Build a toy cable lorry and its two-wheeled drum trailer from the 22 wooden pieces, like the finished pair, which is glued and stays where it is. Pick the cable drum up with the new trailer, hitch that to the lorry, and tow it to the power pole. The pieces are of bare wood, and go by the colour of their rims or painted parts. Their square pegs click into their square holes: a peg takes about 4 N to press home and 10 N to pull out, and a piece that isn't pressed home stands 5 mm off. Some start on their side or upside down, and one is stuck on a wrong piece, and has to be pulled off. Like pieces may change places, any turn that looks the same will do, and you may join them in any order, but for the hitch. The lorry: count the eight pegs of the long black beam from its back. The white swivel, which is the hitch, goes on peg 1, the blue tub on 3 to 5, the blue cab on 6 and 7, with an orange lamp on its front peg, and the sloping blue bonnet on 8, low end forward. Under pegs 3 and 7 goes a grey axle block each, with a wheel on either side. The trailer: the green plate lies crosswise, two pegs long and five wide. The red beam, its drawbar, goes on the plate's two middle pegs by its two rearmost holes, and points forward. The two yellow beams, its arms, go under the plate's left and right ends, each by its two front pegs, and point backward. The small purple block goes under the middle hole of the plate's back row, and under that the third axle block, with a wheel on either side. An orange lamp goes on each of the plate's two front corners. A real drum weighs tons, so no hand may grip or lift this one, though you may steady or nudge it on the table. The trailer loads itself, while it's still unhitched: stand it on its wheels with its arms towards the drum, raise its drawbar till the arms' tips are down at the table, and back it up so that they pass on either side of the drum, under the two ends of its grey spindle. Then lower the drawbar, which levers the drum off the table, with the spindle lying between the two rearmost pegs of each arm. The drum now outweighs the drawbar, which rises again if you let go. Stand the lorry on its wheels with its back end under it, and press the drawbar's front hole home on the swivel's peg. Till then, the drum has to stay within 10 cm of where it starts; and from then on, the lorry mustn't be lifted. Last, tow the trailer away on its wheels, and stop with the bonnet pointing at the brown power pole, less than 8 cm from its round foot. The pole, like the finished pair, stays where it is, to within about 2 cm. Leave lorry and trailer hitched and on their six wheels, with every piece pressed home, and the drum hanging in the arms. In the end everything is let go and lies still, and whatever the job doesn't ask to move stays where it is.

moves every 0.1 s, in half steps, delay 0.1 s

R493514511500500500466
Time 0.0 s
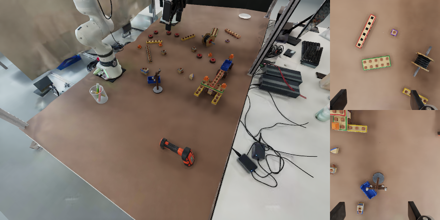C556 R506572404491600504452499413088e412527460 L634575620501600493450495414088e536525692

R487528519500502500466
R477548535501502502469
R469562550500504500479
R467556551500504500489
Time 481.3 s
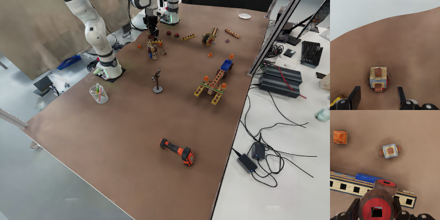C556 R473654537499600500551500414052e389523482 L456666618491599512565497576055e507524690

L494528502
L497524503
L498520501
L500514500
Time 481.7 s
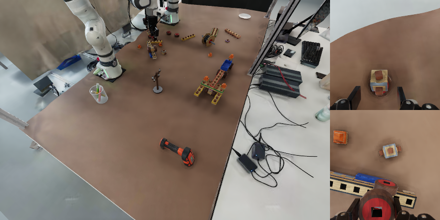C556 R473654537499600500551500414052e389523482 L455668619490599512565497576055e507525688

L500512500
L502512499
L501510502
L503508500
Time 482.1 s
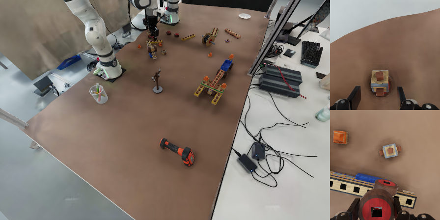C556 R473654537499600500551500414052e389523482 L454669618489599511565499576055e507525687

L503504500
L503502497
L503500497
hold
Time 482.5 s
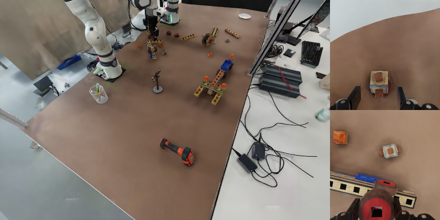C556 R473654537499600500551500414052e389523482 L455669619490599510565499576055e507525687

hold
hold
hold
hold
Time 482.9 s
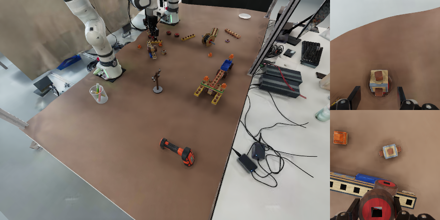C556 R473654537499600500551500414052e389523482 L455669619490599510564499577055e507525686

hold
L499512498502502499500
L499524496
L499534496
L495540494503502500500
L492542496
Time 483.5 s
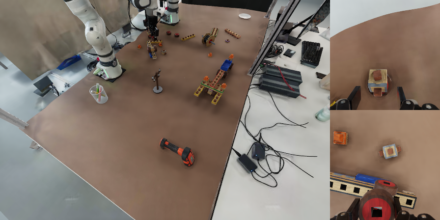C556 R473654537499600500551500414052e389523482 L456672618492599510565498576055e508525684

L490540498
L489536496
L489530496
L491520495
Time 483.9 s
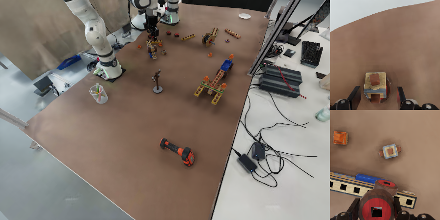C556 R473654537499600500551500414052e389523482 L456678619492599511566497575055e508527677

L491516495
L491514495
L492508494
L492510494
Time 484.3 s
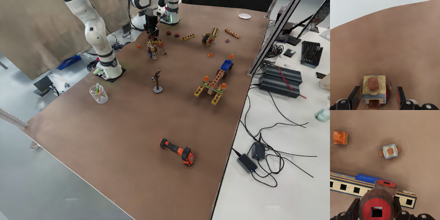C556 R473654537499600500551500414052e389523482 L455681619492599511566497575055e508529674

L492510494
L492510494
L492510494
L494506492
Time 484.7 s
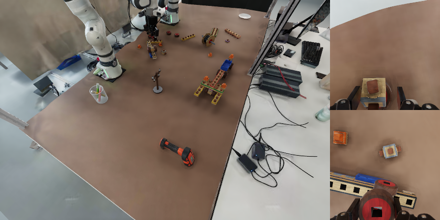C556 R473654537499600500551500414052e389523482 L455683620492599511566497575055e508529672

L494504492
L492500491
L492498491
L494496490
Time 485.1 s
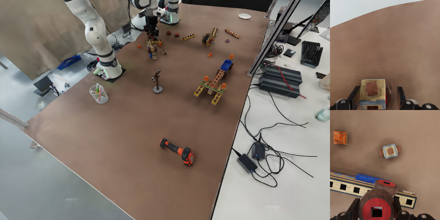C556 R473654537499600500551500414052e389523482 L455684620492599511566497575055e508530671

L495496491
L496498493
L496500495
hold
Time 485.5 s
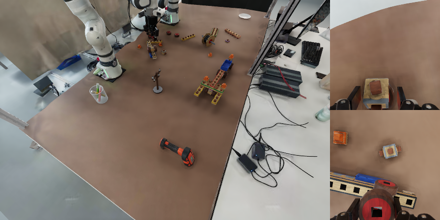C556 R473654537499600500551500414052e389523482 L454683619491599511566498575055e508530671

hold
hold
hold
L501498502502500499460
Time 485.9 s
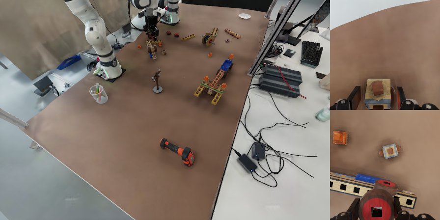C556 R473654537499600500551500414052e389523482 L454684619491599511566498575055e509530670

L501498502502500499460
L501498502502500499460
L503498503502500499460
L503498503502500499467
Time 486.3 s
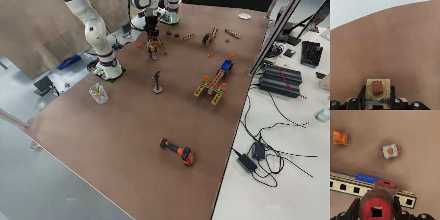C556 R473654537499600500551500414052e389523482 L454684618491599511565498576033e509530670

L503498503502500499469
L503498503502500499469
L503498503502500499469
hold
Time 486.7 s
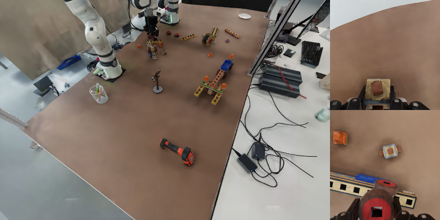C556 R473654537499600500551500414052e389523482 L454684619491599511565497576032e509530670

hold
hold
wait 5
R508490488500504500490 L502482499
R518480477500508500490 L502462499
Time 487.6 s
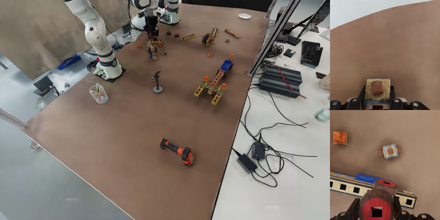C556 R473654537499600500551500414052e389523482 L454684619492599512566497575032e509530670

R534462453500516500490 L505446493506502508490
R549444433500522500490 L507434489512502514490
R554434421498524501490 L516446482518506524490
R551428418498524504490 L522464476521506532490
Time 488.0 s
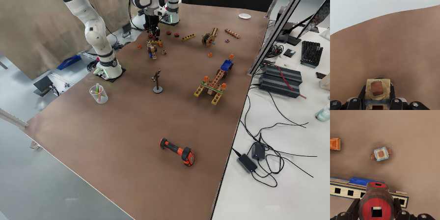C556 R478650532501600501545500411052e387523481 L454678618489598516565495576032e509528674

R542436431498520504490 L520482478520506530490
R537442438498518504490 L518494475525506536490
R533448443498516504490 L511498473529508541490
R522460458499512506490 L501502476522506536490
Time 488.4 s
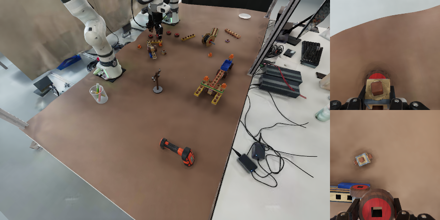C556 R485642522502600501535500406052e384523479 L460673616479594527567494574032e513528674

R516466463498510507490 L503504466525504539490
R511470467498510507490 L503504466526504544490
R508476475498506507490 L506502464530504548490
R505482481499504506490 L508502460530504548490
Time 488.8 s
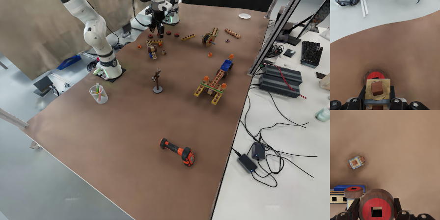C556 R488638517502600501530500405052e383523479 L463672614466585540570494571032e519532666

R501486486499502506490 L500506463522502539490
R498490488 L495512465518500534490
R498490491498502507490 L488516471516500531490
R498490491 L488514476511500525490
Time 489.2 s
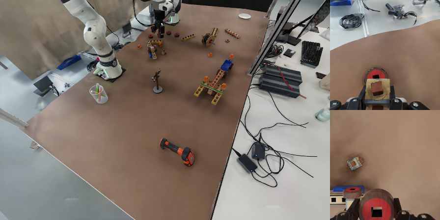C556 R488637516501600501529500404052e383523479 L466673610454572551572496570032e527538656

R499490493 L490516479507500520490
R502494496 L490518482502500514490
L491520486499500511490
L493522488498500510490
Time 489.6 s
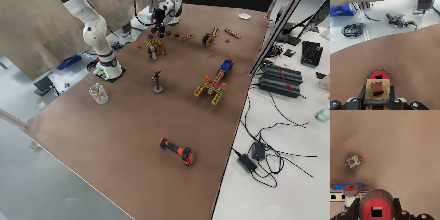C556 R488636515499600500528501404052e383523479 L466675609450568554572497570032e529542651

R500504503 L495520488496500508490
R500504503 L497516487496500508490
R501504502 L497514484495500507490
L497512484495500507490
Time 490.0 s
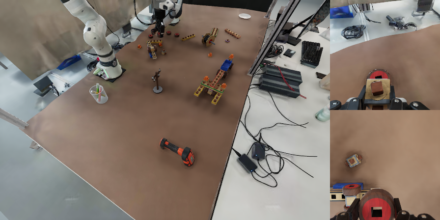C556 R488636515499600500528500404052e383523479 L465676610450567555572497569032e530543650

L497510484495500507490
L498510486495500507490
L498510488497498505490
L497510490
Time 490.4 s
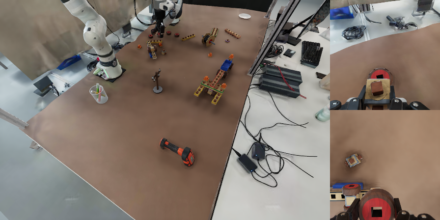C556 R488636515499600500528500404052e384523479 L465676609449567554572499569032e530544649

L496506493
L496504495
L496500498
L496498498
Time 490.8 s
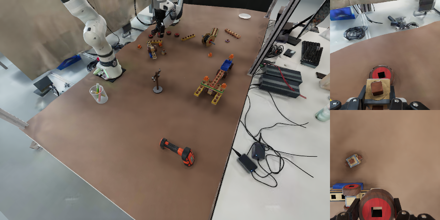C556 R488636515499600500528500404052e384523479 L465678608448566554572500569032e531545648

L497496500
L496496501
L497496503
L498496501
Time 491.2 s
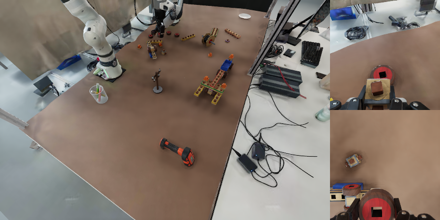C556 R488636515499600500528500404052e384523479 L465678607447566553571501570032e531545648

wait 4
L490498516
L478498529499498498490
L469500541499496498490
L470500548
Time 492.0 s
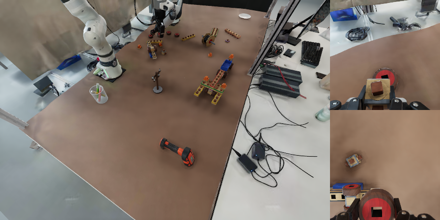C556 R488636515499600500528500404052e384523479 L462677608446566553571501570032e531545648

L477500548
L485500541499498496490
L495500528
L496500524
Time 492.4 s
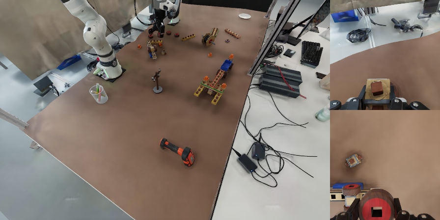C556 R488636515499600500528500404052e384523479 L457677614446566552570501572032e529543650

L495502519497498497490
L492504522
L494504521
L498504517
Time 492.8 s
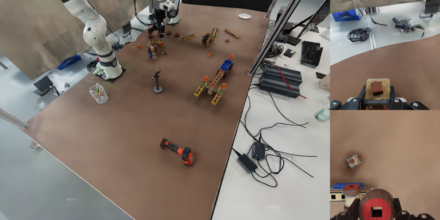C556 R488636515499600500528500404052e384523479 L456678616445566551569501572032e529542651

L502504512
L502504509
L504504507
L502504506
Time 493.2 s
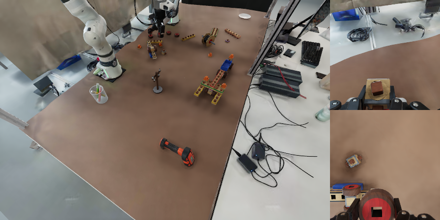C556 R488636515499600500528500404052e384523479 L456678617445566551569501573032e529542651

L501504507
L501504507
L501504507e506500501
L501504507e507500499
L502504506
L504504505
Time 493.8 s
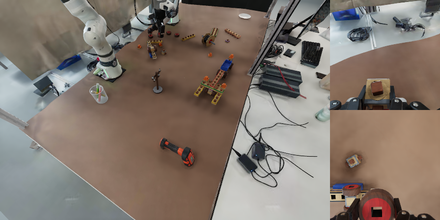C556 R488636515499600500528500404052e384523479 L455679617445567551569501573032e529542651

L505504503
L506504501
L506504501
L503504500
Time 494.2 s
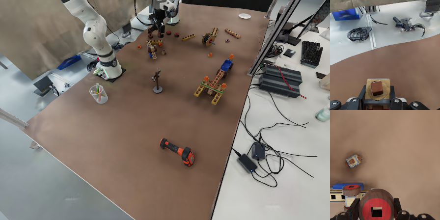C556 R488636515499600500528500404052e384523479 L456679618445567550569501572032e529542651

L500504500
L499504498
L497504500
L497504500
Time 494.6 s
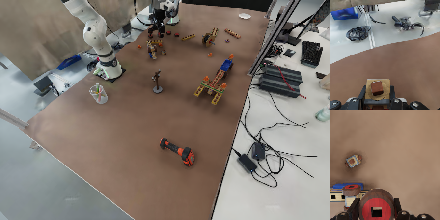C556 R488636515499600500528500404052e384523479 L456679618446567551570502572032e529542651

L497504500
hold
hold
hold
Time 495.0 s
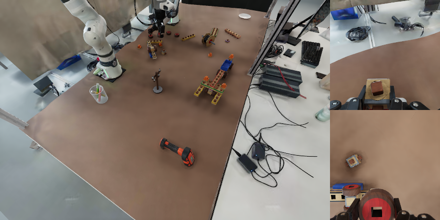C556 R488636515499600500528500404052e384523479 L456680618446567551569501572032e530542651

L499498496
L499498496
L499498496
L499498496
L499498496
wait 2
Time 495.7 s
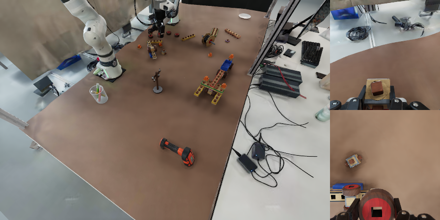C556 R488636515499600500528500404052e384523479 L456680618446567551569501572032e530542651

hold
hold
L498498501
hold
L498500501
hold
hold
L500502500
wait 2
L501502502
hold
L501502502
hold
L501504502
L501504502
L502504499
L502506499
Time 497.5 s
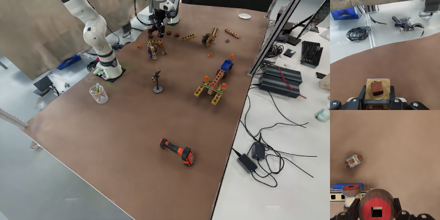C556 R488636515499600500528500404052e384523479 L456680618446567551569501572032e530543650

L502506499
L502506499
L500506497
L500506497
L500504497
L499504496
L500504497
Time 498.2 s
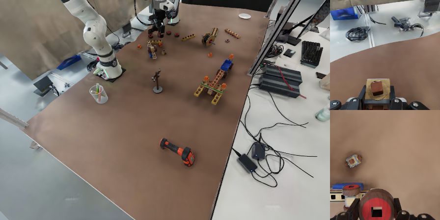C556 R488636515499600500528500404052e384523479 L456681618446567551569501572032e530543650

L500504497
hold
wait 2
L500502500
L500504500
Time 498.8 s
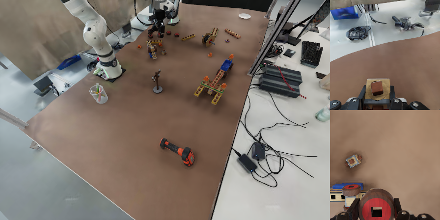C556 R488636515499600500528500404052e384523479 L456681617446567551569501572032e530544649

L500506500
L500508500
L500508500
L500508500
L500512500
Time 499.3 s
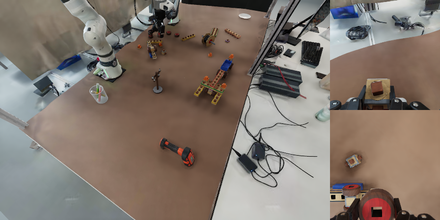C556 R488636515499600500528500404052e384523479 L456682618446567551569501572032e530544649

L503514500
L503518500
L504522502
L506526501499500498490
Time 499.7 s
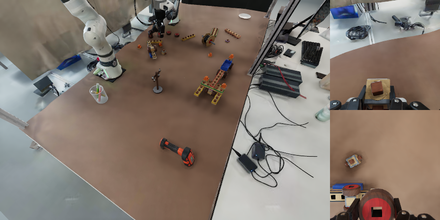C556 R488636515499600500528500404052e384523479 L456683618446567551569500573032e530545648

L507528502
L507526502
L507526502
L507526502
L507526502
L507526502
L507524502
L506524501
L506524501
L503512500
L501498502
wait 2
L501498502500500500516
L501498502500500500516
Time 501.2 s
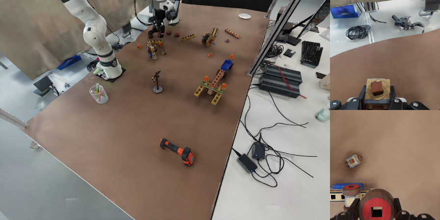C556 R488636515499600500528500404052e384523479 L456684618446567551569500572032e530545648

L501498502500500500516
L501498502500500500509
hold
hold
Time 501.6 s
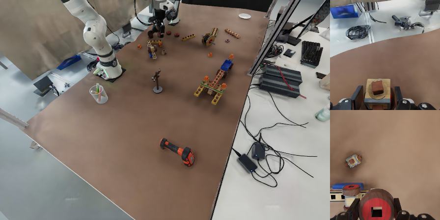C556 R488636515499600500528500404052e384523479 L456684618446567551569500572048e530545648

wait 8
L509486492
L520474483
L540458469497498497500
L556444458498498494500
L556444464501498494500
L568450466501496486500
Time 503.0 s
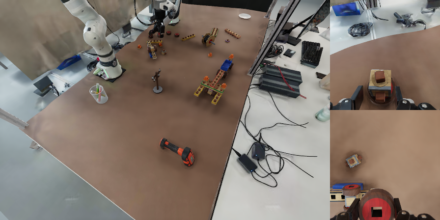C556 R488636515499600500528500404052e384523479 L461681613446569548568501574048e531543650

L577460470500492479500
L585464471499488474500
L564470480500490479500
L570468484499490480500
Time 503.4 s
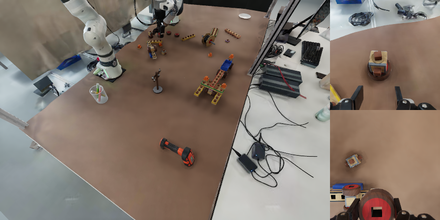C556 R488636515499600500528500404052e384523479 L471676607451575544564497577048e530539655

L575470487499488477500
L588470484498486473500
L570474494499488477500
L574472495498488478500
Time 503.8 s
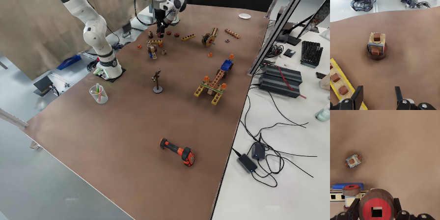C556 R488636515499600500528500404052e384523479 L482673602456581539559493581048e529535660

L578472497496486477500
L590472495495484473500
L572478499496486480500
L574478498495486478500
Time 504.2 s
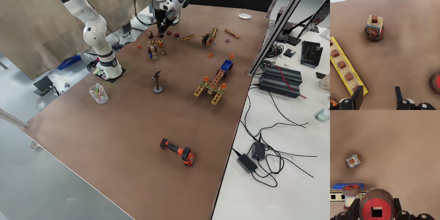C556 R488636515499600500528500404052e384523479 L493670599463586534552489584048e528532665

L580480499494484477500
L591480494491482474500
L573484497492486481500
R496502511500498500490 L576482497490484479500
